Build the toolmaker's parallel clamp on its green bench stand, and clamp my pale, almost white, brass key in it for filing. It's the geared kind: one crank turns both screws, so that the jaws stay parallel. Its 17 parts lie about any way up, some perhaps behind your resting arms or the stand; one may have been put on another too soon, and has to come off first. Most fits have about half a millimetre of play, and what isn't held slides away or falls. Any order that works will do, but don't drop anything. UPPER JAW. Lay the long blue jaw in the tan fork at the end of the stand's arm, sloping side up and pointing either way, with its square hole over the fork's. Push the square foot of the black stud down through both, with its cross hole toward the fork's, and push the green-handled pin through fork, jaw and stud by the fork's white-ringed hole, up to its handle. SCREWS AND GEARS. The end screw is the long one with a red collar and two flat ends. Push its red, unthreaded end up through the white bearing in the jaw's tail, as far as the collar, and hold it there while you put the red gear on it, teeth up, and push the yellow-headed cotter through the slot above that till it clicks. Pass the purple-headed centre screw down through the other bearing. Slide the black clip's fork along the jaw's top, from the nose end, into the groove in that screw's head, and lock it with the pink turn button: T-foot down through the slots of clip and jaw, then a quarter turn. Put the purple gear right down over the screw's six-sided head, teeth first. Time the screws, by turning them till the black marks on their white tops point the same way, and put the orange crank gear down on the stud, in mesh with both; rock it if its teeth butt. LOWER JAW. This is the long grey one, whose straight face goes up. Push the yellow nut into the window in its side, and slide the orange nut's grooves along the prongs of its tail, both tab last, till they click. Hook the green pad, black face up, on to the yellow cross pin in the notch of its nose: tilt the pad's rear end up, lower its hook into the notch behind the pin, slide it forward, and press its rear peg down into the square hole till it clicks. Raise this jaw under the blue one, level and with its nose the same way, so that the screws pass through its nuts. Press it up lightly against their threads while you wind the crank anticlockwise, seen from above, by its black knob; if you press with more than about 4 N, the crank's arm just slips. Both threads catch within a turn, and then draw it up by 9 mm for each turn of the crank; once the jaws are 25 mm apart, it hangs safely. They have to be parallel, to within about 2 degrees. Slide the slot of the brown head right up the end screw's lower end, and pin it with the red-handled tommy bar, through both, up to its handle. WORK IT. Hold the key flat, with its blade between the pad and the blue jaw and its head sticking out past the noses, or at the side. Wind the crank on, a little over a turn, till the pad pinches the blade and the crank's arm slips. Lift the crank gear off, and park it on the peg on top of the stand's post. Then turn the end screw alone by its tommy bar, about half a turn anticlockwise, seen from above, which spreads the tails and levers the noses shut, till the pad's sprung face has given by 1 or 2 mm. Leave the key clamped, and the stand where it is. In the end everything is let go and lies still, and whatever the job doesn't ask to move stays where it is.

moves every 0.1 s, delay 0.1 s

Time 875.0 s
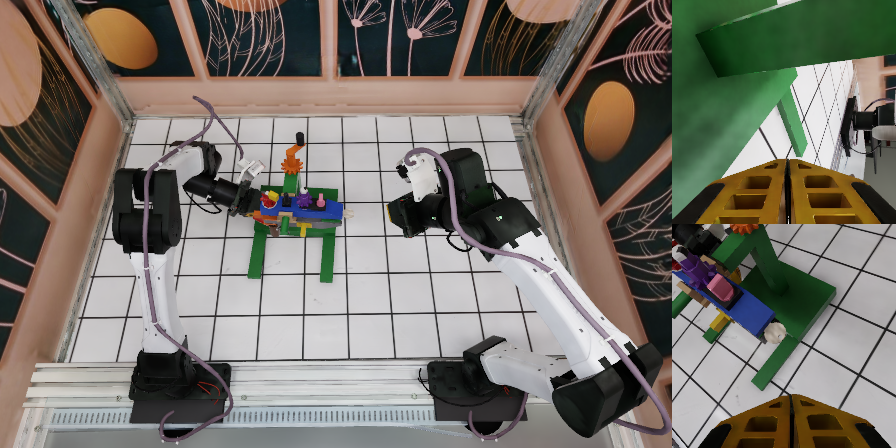C560 R528674359442565550577525558000 L469722383588544483538412471000

L492489492505500499500
L490489490504499499500
L489489489503499499500
L489490487
L489490486
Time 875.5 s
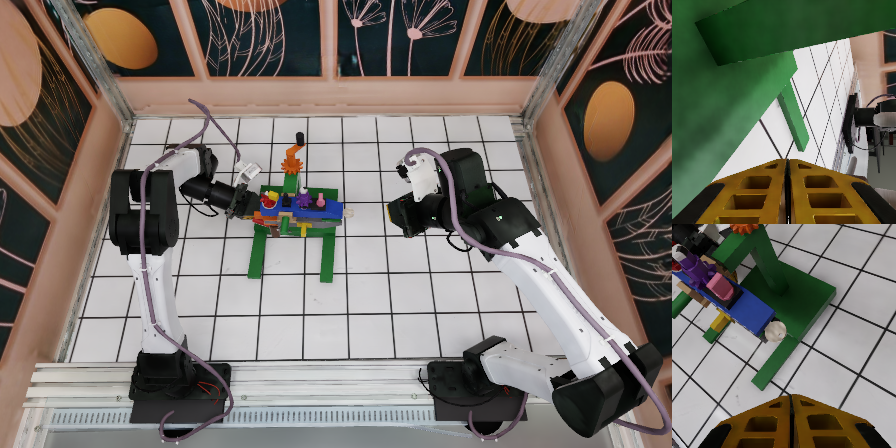C560 R528674359442565550577525558000 L468722382589543484537413469000

L490490485
L491490484
L492491484
L492491483
L492492483
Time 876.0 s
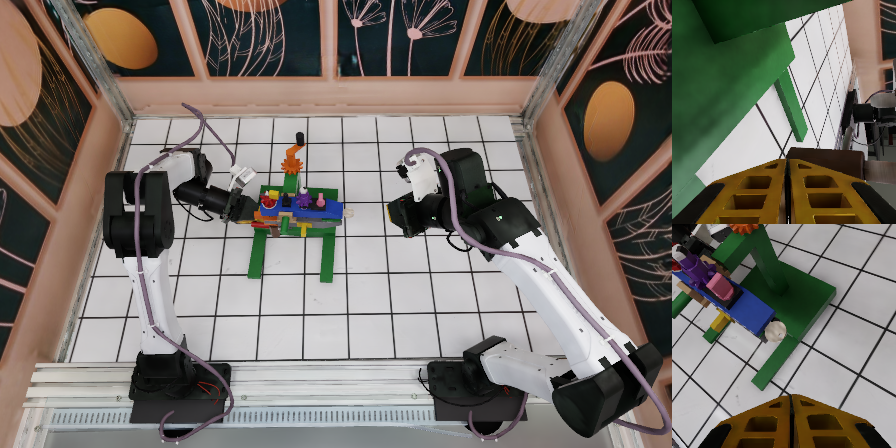C560 R528674359442565549577525558000 L465721378589543484536412468000

L492492483
L493492483
L494493483
L496493484501498501500
L497494485
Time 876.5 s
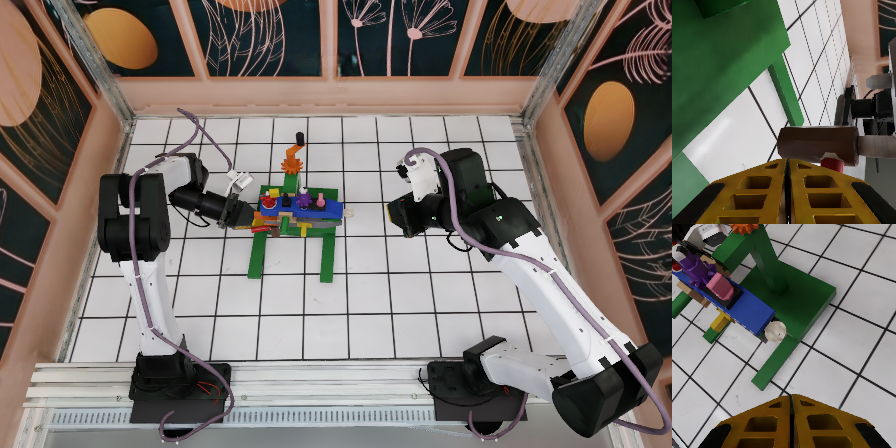C560 R528674359442565549577525558000 L464721374589542484536412469000

L499494488502496501500
L500495492503495501500
L501496495503491501500
L502495498503489500500
L502494499502487499500
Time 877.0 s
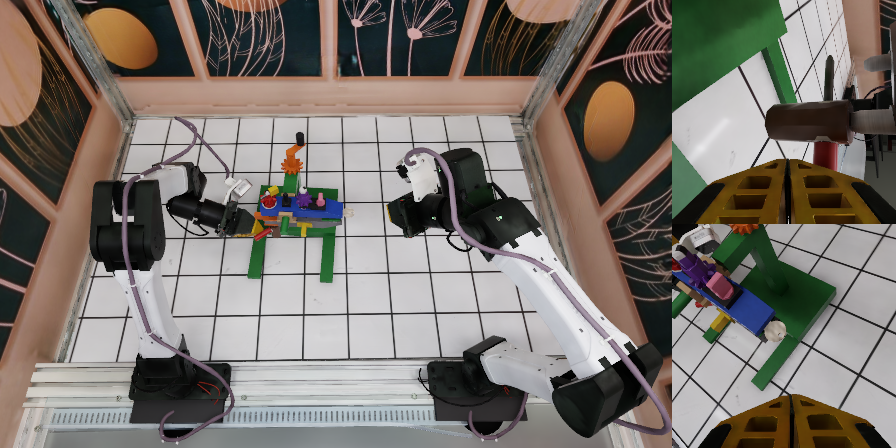C560 R528674359442565549577525558000 L464721370589543488538412471000

L502493502503486499500
L502492502503486498500
L502491503503486498500
L502491504503486497500
L502490505503486497500
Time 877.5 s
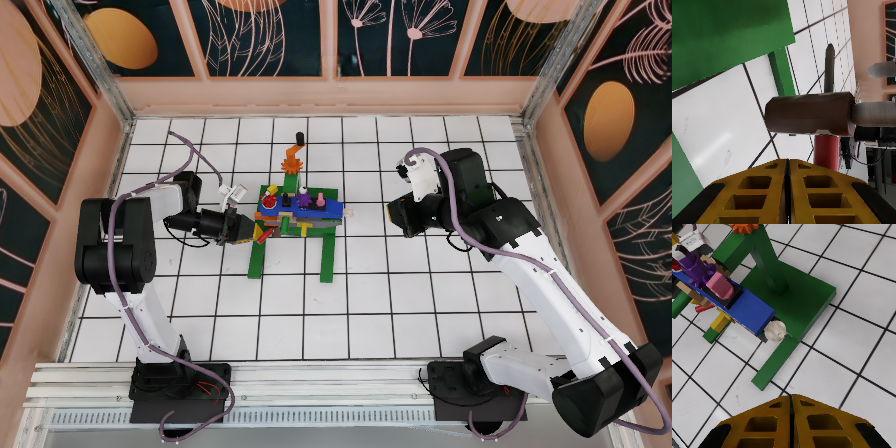C560 R528674359442565549577525558000 L465721368589545501544413477000

L503490504504486497500
L504489504504486497500
L504489504505486497500
L505490505505487498500
L506490505505487499500
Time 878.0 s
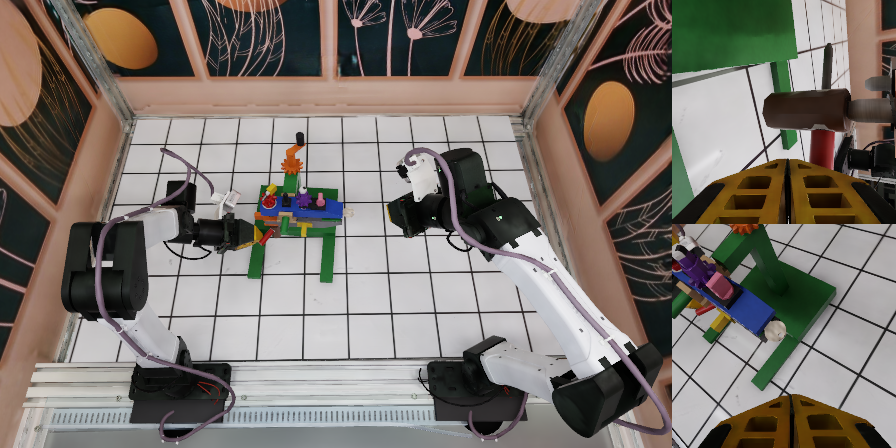C560 R528674359442565549577525558000 L465720367589544515545412487000

L507490504506487499500
L507490502506488499500
L508490501506489499500
L509490499506491499500
L509491498507493499500
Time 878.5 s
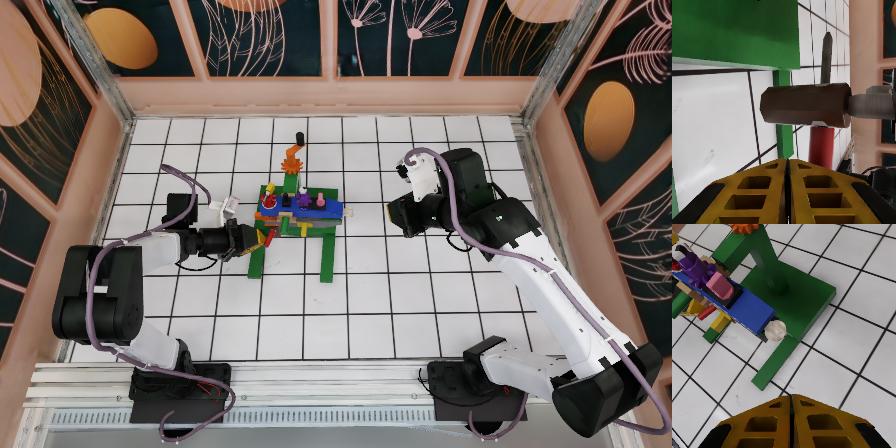C560 R528674359442565549577525558000 L467720365586544526547412495000

L509490498507493499500
L509489499508494499500
L510488500508493499500
L509487503509491499500
L507486506509488498500
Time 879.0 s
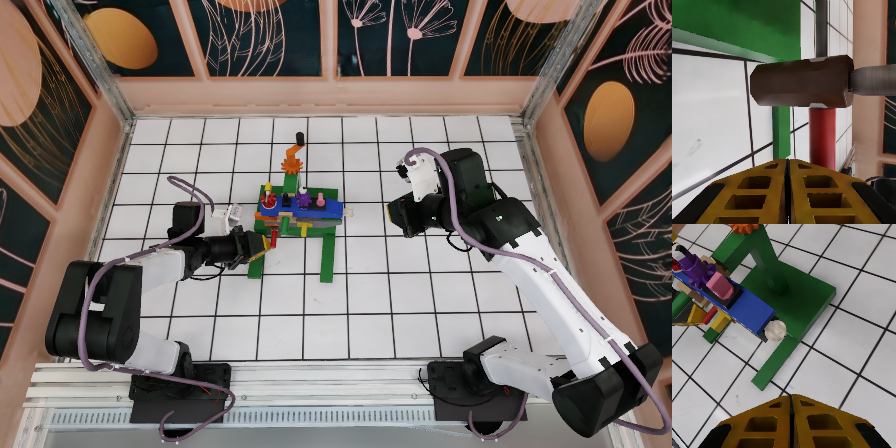C560 R528674359442565549577525558000 L470721361584546530548412499000

L505484509510486498500
L505483511511485498500
L505481512511484498500
L504481512512484497500
L503480513512483497500
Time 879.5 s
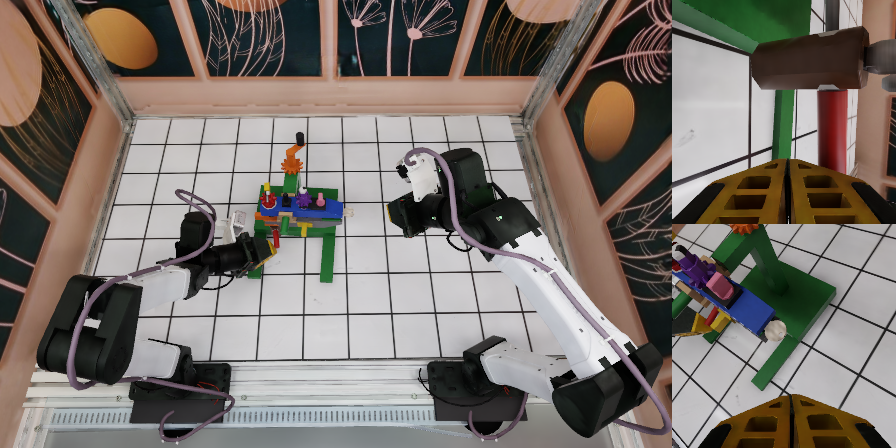C560 R528674359442565550577525558000 L473722360578548539550414506000

L502479514512483496500
L502477515512483496500
L502476514513486496500
L504475511513489495500
L505475509513492495500
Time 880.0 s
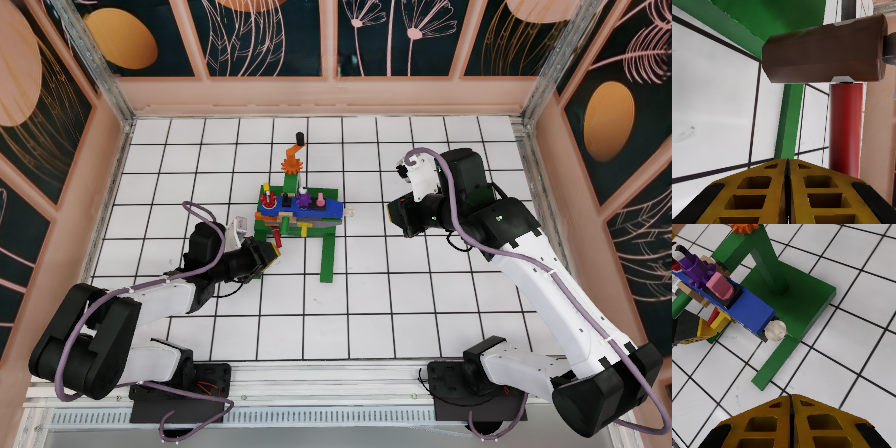C560 R528674359442565550577525558000 L474724360571551549551415513000

L505474508513494495500
L504474509513495494500
L502473510513495494500
L502474510513496494500
L502474510513496494500
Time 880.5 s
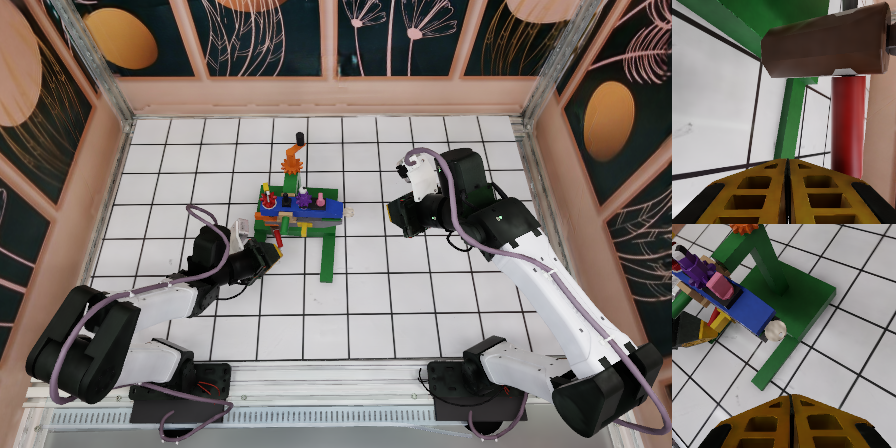C560 R528674359442565550577525558000 L475724359569552551552416515000

L502474510514497494500
L502475510513497494500
L502477511512498495500
L502479511510498496500
L503481510509499496500
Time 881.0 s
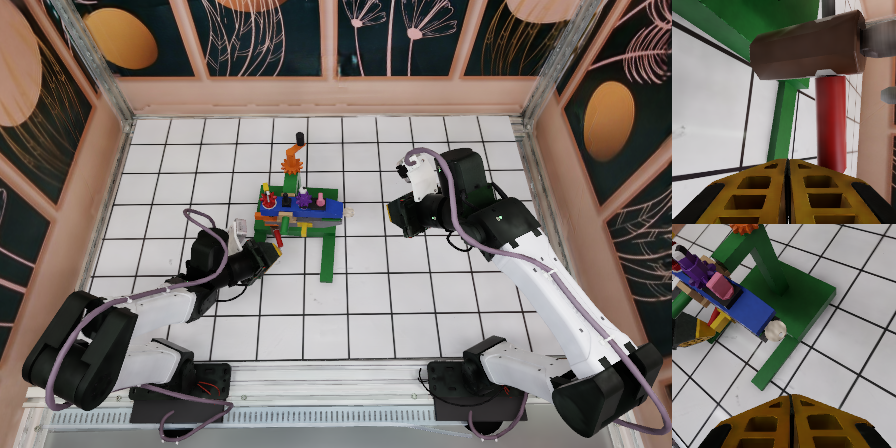C560 R528674359442565550577525558000 L475722360569548555550414513000

L503484508508500497500
L502488506506500498500
L502492504504500499500
L501495502
L501496501
